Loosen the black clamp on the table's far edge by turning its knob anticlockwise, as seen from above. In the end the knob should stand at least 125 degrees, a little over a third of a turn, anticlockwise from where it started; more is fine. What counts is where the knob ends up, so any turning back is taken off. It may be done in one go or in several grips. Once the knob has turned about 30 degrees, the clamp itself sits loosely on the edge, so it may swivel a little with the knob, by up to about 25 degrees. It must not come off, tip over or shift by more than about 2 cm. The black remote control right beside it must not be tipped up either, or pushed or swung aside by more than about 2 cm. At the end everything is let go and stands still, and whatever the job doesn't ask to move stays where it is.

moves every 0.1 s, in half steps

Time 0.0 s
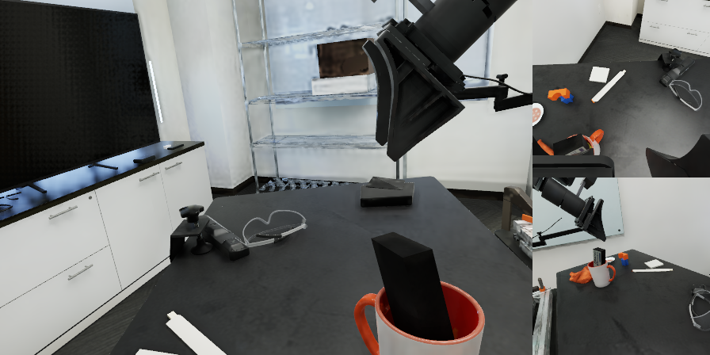C517 R532526348426567509514502599072

R480502513503506504500
R461504524505512507500
R434516545510524511500
R416534560514532510500
R406548574514540510500
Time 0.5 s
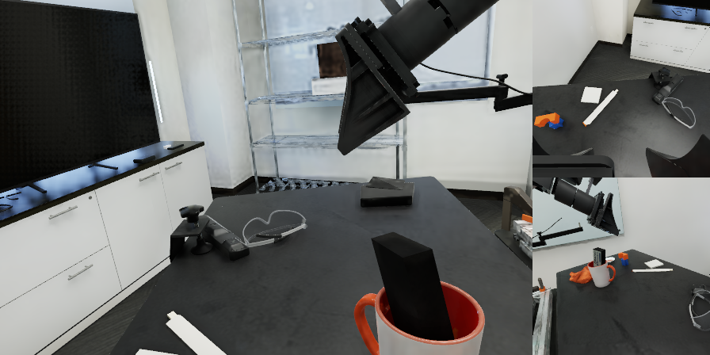C517 R518524354419555520522498597072

R405556580516546510500
R408562585516548510500
R409564587516550512500
R411562587516550514500
R413564589516550514500
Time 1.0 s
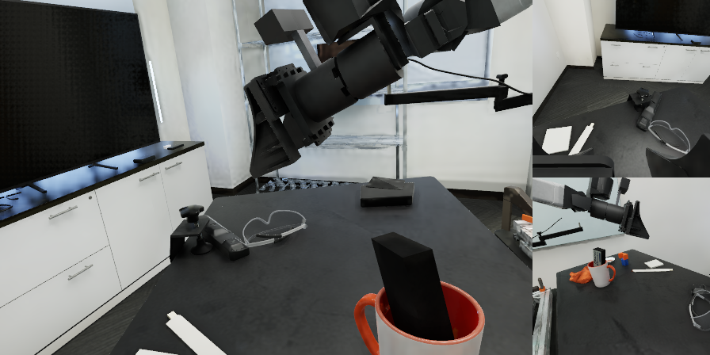C517 R497531367419540544545494589072

R415570590516550514500
R417576590516550514500
R423582591516550514500
R427584590514550512500
R432588594514550512500
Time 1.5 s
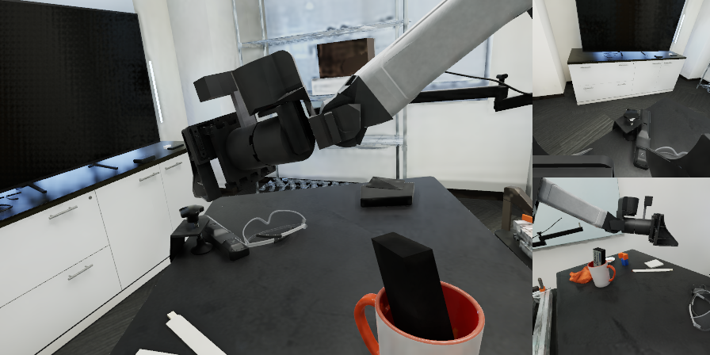C517 R473542385432518571571495570072

R434590595516550514500
R447590589516546512500
R461594583513542506500
R478584568510534500500
R489572556510528500500
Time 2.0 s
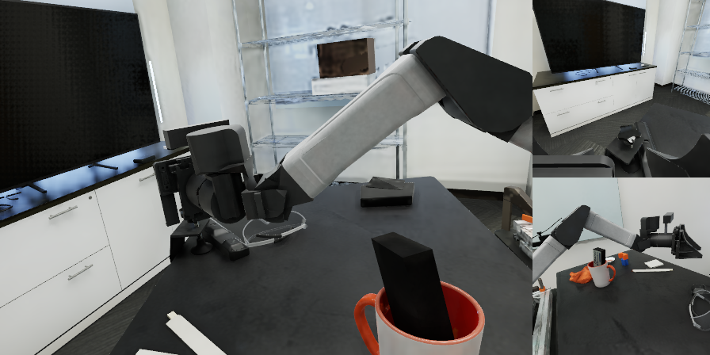C517 R460553400450502587587502550072

R499556543508522497500
R503552530505516493500
R507548519503512491500
R508546511500508490500
R509548507500506490500
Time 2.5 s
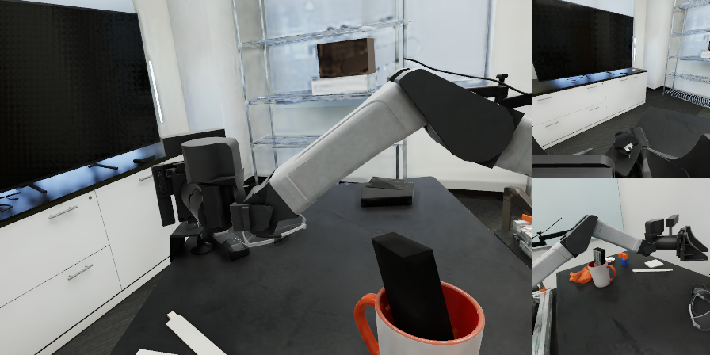C517 R459553404456498590590504544072

R509548507498504490500
R507552505498504488500
R507552505498502488500
R507546505498502490500
R507532505499502492500
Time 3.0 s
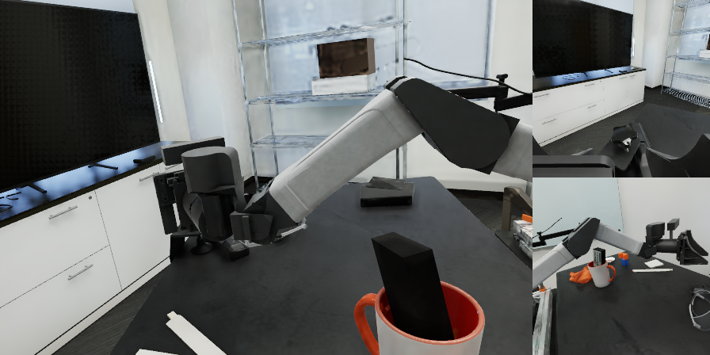C517 R459557405457499590590502543072

R505518503
R504508501
R502504498
hold
hold
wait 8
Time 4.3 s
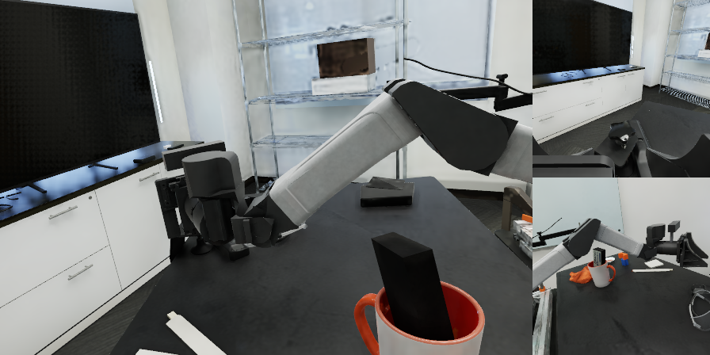C517 R460560405458500591591500542072

hold
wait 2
R493504519
R486510539
R478514550
R477510556
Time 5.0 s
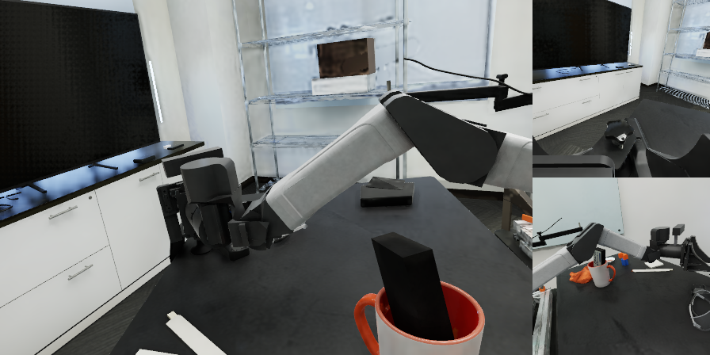C517 R459564410460502592592497540072

R475502546503498506500
R473492533503496508500
R477486518501494508500
R478482514501494506500
R476478514501494508500
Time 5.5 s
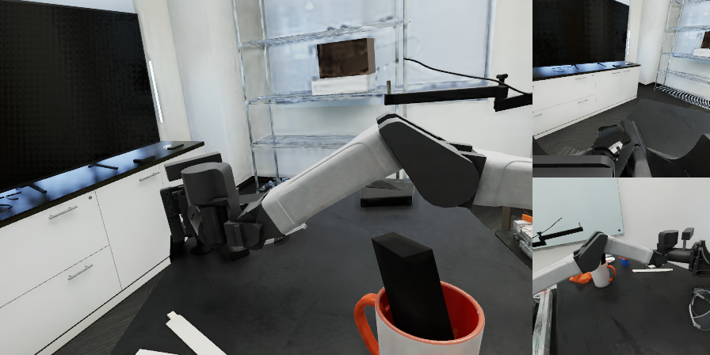C517 R458567417461502592592496539072

R476478514502494510500
R478482516501494508500
R481486519501494506500
R483484519501494508500
R486482512501496508500
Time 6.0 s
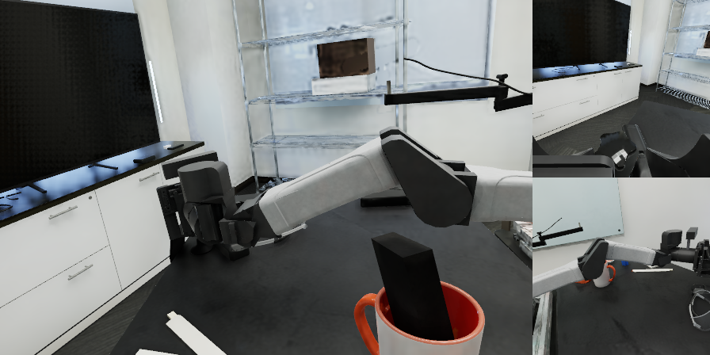C517 R456567420461502592592497539072

R487482506501496508500
R486480502501496508500
R488480500501494508500
R490482500501494508500
R490484500501496506500
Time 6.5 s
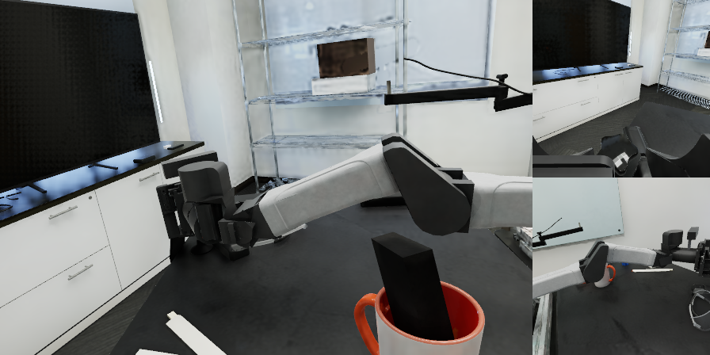C517 R455567420460501592592498540072

R494486499
R494480501501498506500
R496488501
R498490500
R500492502
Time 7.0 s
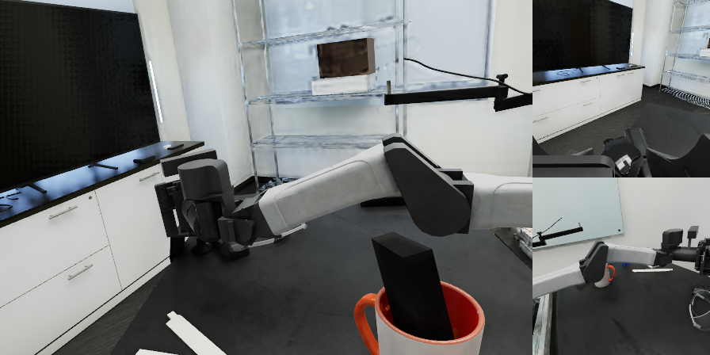C517 R454565420459501591591499541072

R500494502
R500496502
R500494500
R500494500
R500496500
R500494500
R500496500
R500494500
R500496500
R500496500
R500496500500500500460
R500496500500500500460
R500496500500500500460
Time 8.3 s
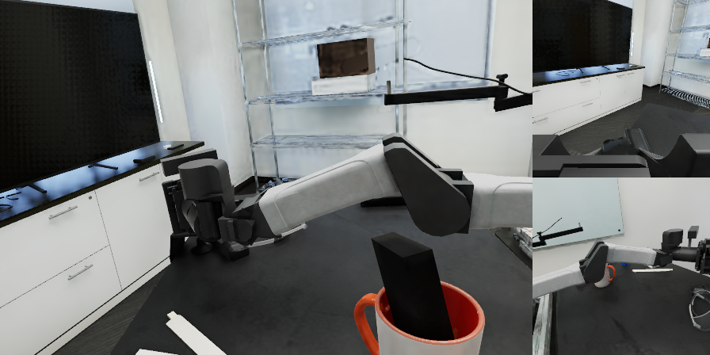C517 R454565420459501591591499541048

R500496500500500500460
R500496500500500500460
R500496500500500500460
R500496500500488500490
R498496498500478500490
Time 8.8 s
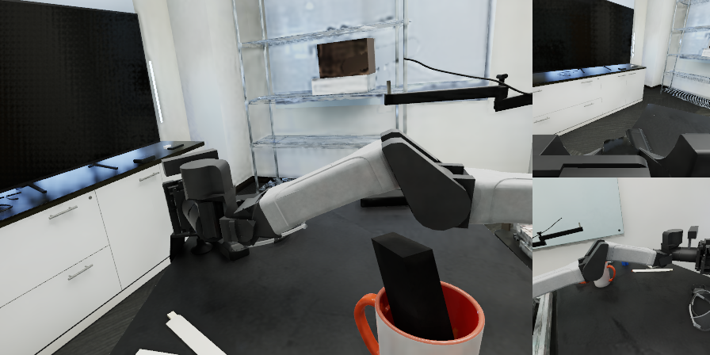C517 R454565420456500590590499544048

R498498498500464500490
R493498497500454500490
R493498495500450498490
R493498493498448498490
R493498493498446498490
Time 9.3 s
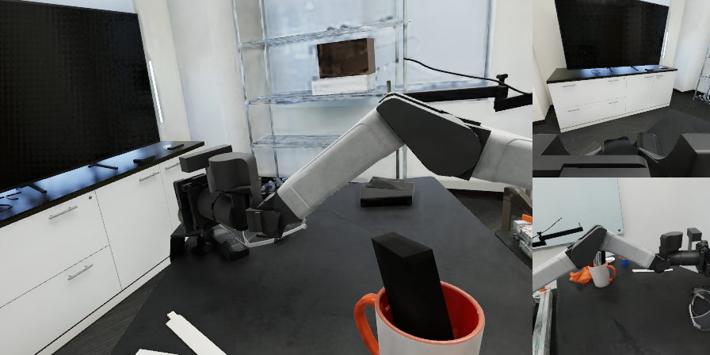C517 R453565420432501574574499568048

R493498493498444500490
R495498493498442500490
R495498493498440500490
R494498491498438500490
R496498490498438502490
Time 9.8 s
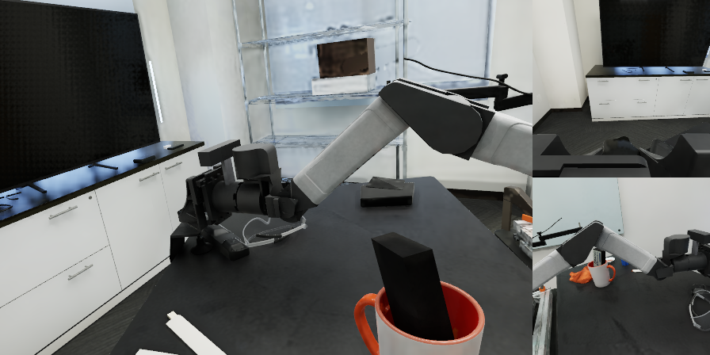C517 R453565419414502551551499586048

R498498490498438502490
R498498488498438502490
R498496488498440502490
R496496488499440504490
R496496488497440505490
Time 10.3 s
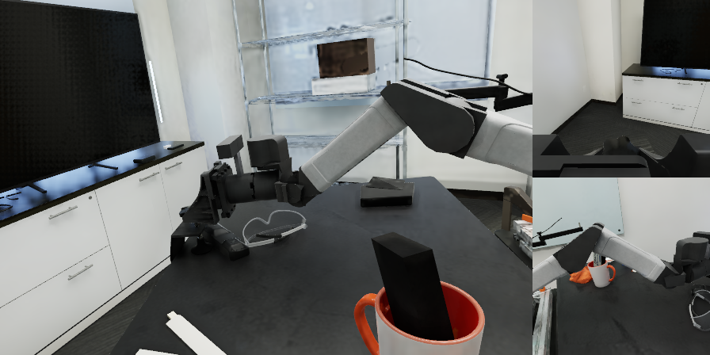C517 R453565418401503512512501599047

R496494488497440507490
R502494489497450507490
R511494490497460507490
R509494493497476505527
R507494495499484504527
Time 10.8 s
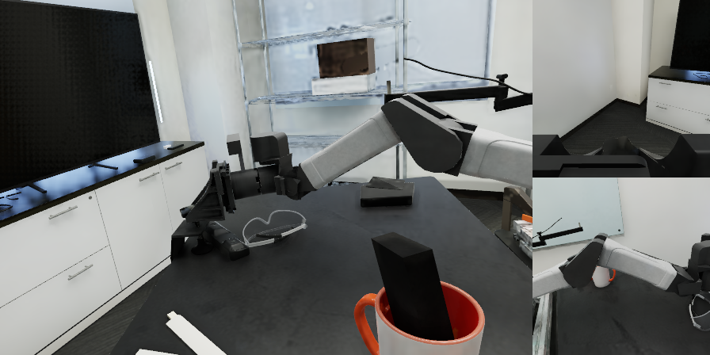C517 R453565417401502488488502599058

R506494497499488504526
R504506497498492502506
R499512494
R499514492
R499520494
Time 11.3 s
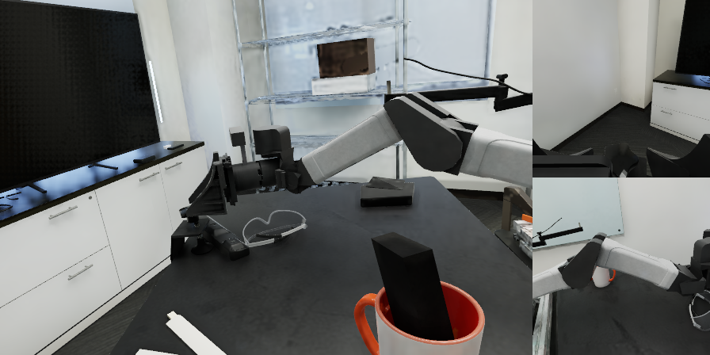C517 R454561417401499484484502599074

R499528496
R500526498
R482520501499516496500
R466506501500530498500
R455496511502546500500
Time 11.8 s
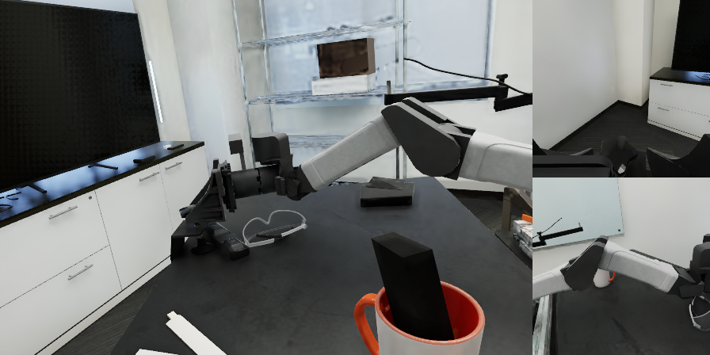C517 R452565418401500490490503599074

R451496510502554500500
R460496518502560500500
R473496533502564500500
R489496546502566500500
R500496551502568500500
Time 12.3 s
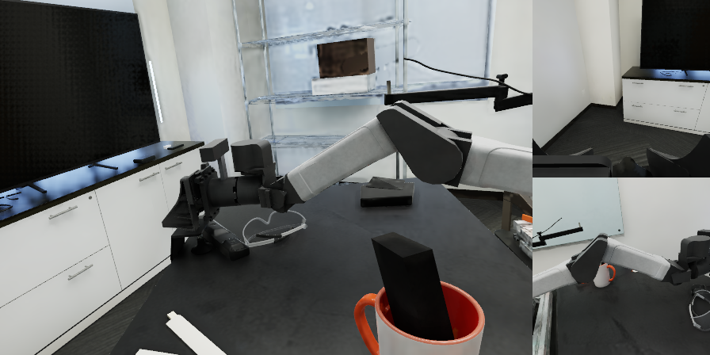C517 R444565418402501521521502598074

R510496549502568500500
R514498540502568500500
R521498531500568498500
R528498526500568498500
R535498519500568498500
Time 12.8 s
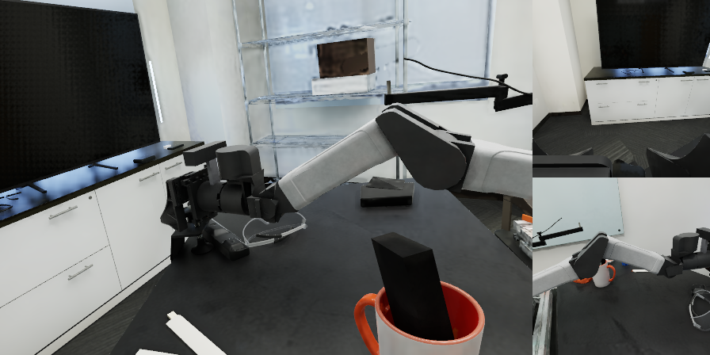C517 R445565423416501555555501584074

R543498515500568498500
R547498505500566498500
R548496496500560498500
R544498495500550498500
R537498492500542498500
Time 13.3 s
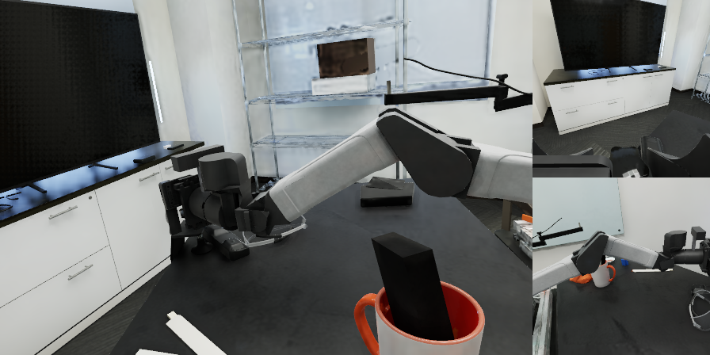C517 R450565421438500578578500562074

R534496495500534498500
R529496493500530498500
R523496492500524498500
R517496493500516500460
R511498494500510500460
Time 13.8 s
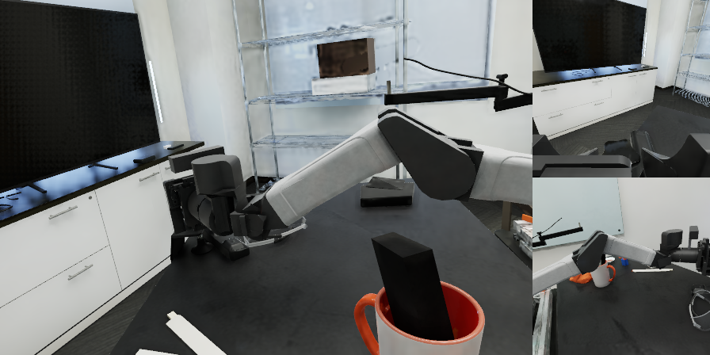C517 R454565420448500586586500552054

R510500496500508498460
R510500496502506498460
R510500496502506498460
R510500496502506498460
R504500501502496498490
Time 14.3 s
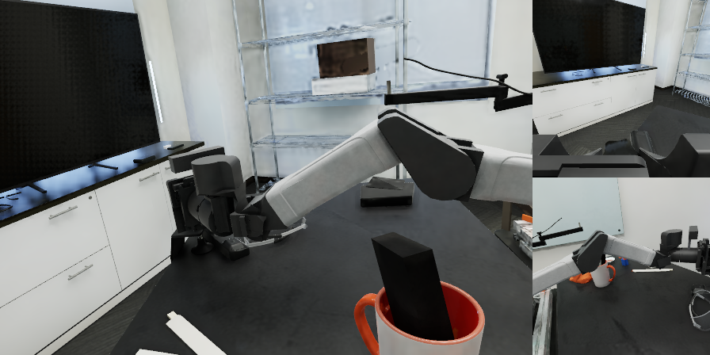C517 R454565420449500586586501551048

R501500506500484498490
R499500504499466496490
R496500501499452494490
R493502495499444494490
R493502495499442494490
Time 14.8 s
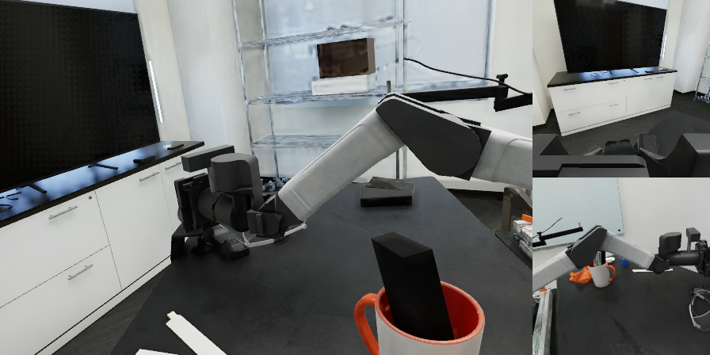C517 R453565420432498574574501568048

R493502495499440494490
R495502493499438492490
R497502492499436494490
R498500488499436494490
R500502488497436494490
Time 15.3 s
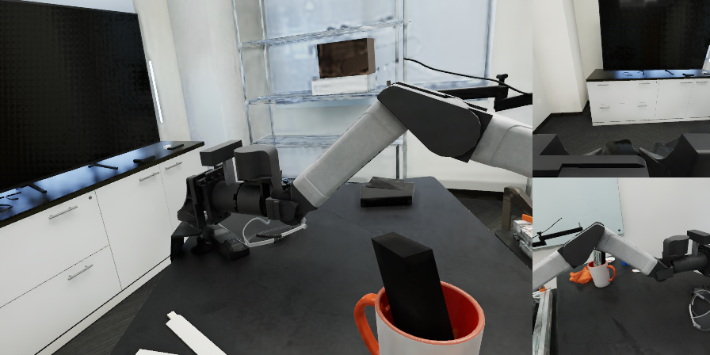C517 R452565419412499548548501588048

R502500488497434494490
R502500488497434496490
R502500488499434496490
R502500486500436498490
R502498486500436500490
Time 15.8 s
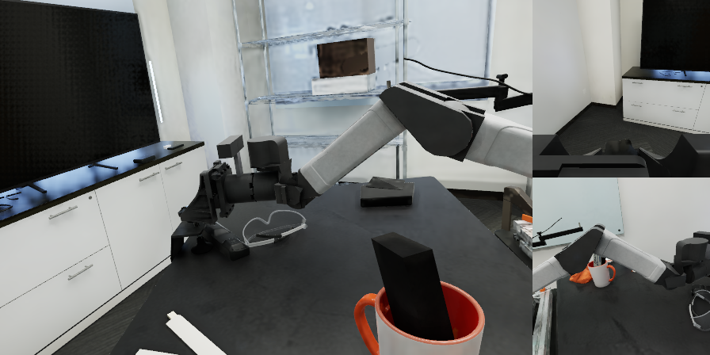C517 R452565418401501512512501599048

R502498486498436500490
R504498485498438500490
R506498487500448502490
R506498489500460502490
R507498491500474502490
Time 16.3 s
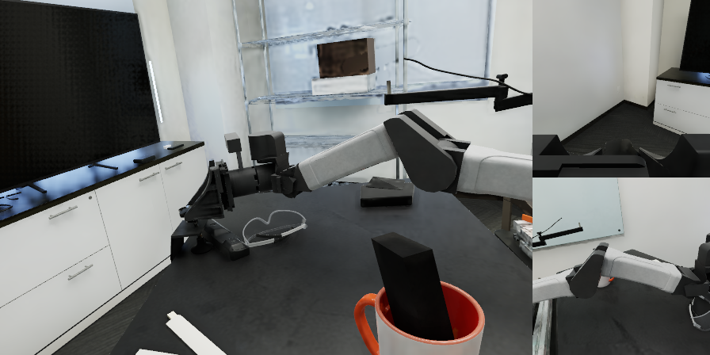C517 R452565417402501481481503598048

R507498493500484502490
R506498497500492500490
R506498497500494500490
R506498499500494500490
R508500499500494500490
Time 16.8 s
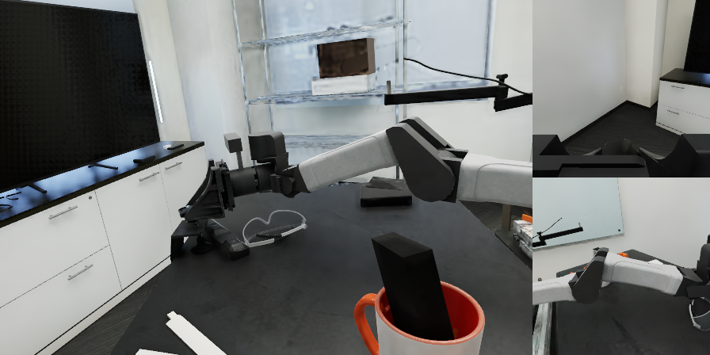C517 R452565417403500478478503597048

R505498495500494500490
R505500493500494500490
R505500495
R503500495
hold
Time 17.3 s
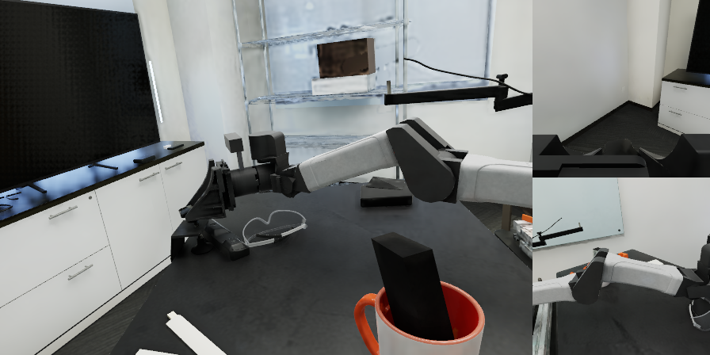C517 R452565417403500476476502597048

hold
hold
R502498498498498500526
R502498498498498500526
R500498498498498500525
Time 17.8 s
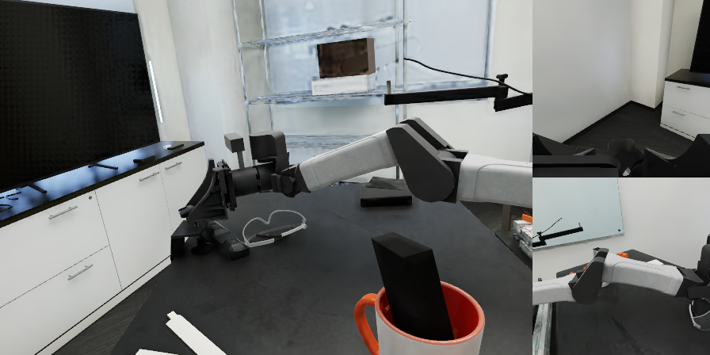C517 R453564416404500473473503596072

R499498504500504500506
R497500509
R497504509500506498500
R497502509
R501472504
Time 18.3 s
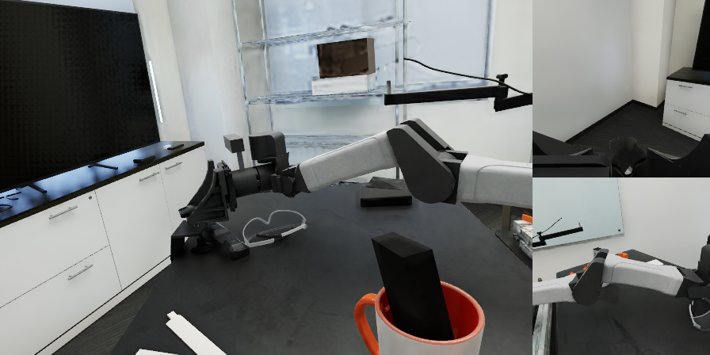C517 R453565416404501473473504596075

R501438504
R508410497
R511368492505502505500
R525342482508502511500
R536340474510502513500
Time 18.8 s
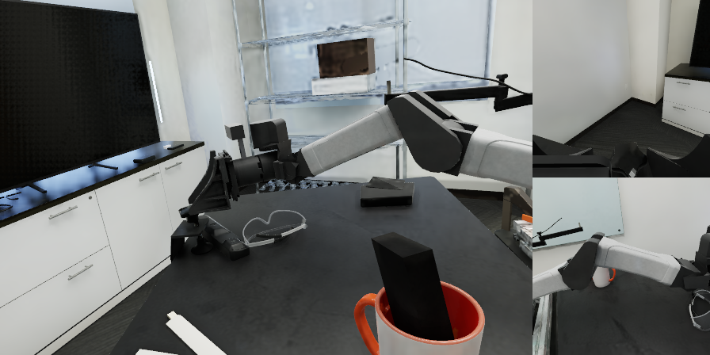C517 R456557414403503475475507597075

R531380477507500509500
R516424487505500505500
R507464493
R505486493
R505482493
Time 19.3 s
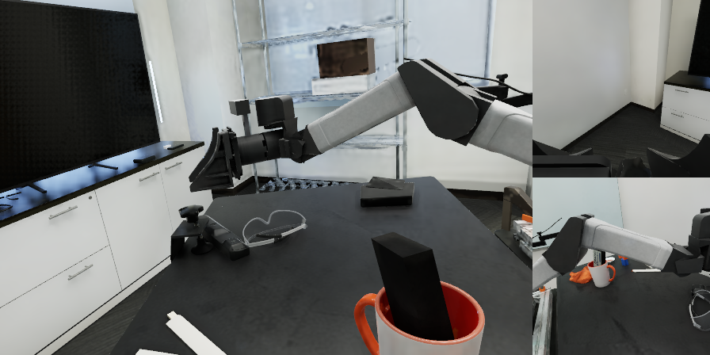C517 R459548413403501475475505597075

R503476495
R504472497
R502466498505500505500
R500468498505500505500
R500480500
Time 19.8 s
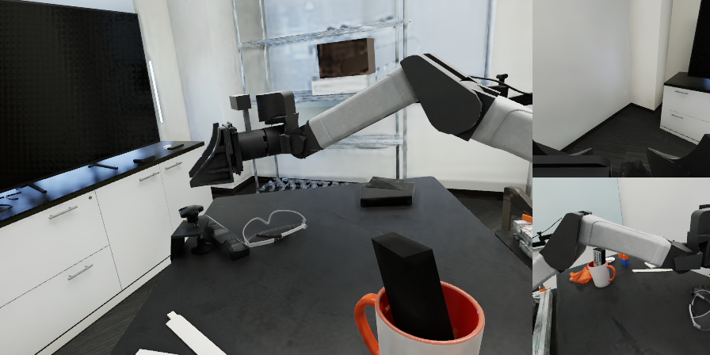C517 R459545412403501475475504597075

R500496500
R500506500
R500508500
R500508500
R500508500
R500508500
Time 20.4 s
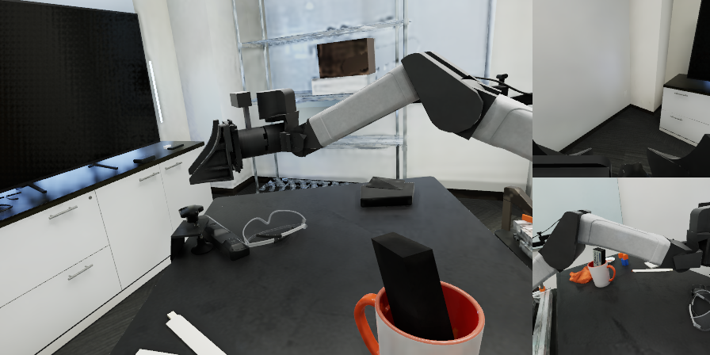C517 R459544412403500475475503597075

R500508500
R500506500
R500506502
R500506500
R498504500
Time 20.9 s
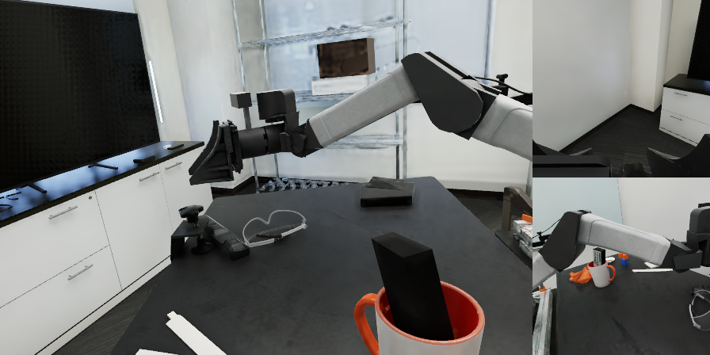C517 R459544412403500475475503597075

R498504500
hold
R500504500
hold
hold
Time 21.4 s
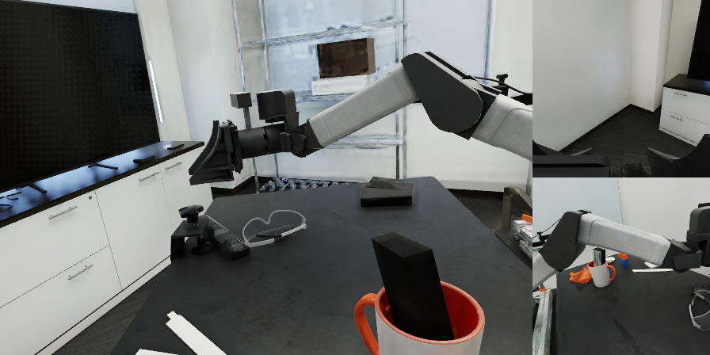C517 R459544412403500475475503597075

hold
hold
hold
hold
hold
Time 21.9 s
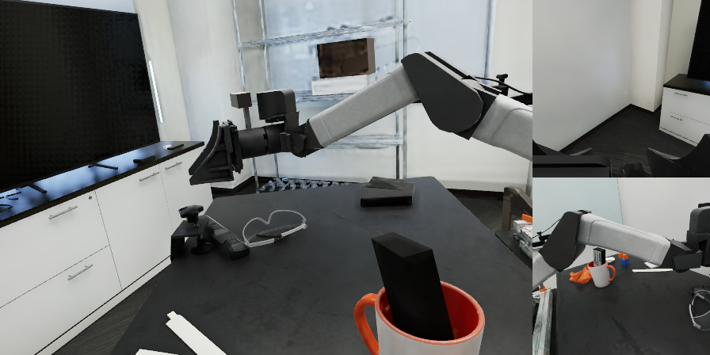C517 R459544412403500475475503597075

done
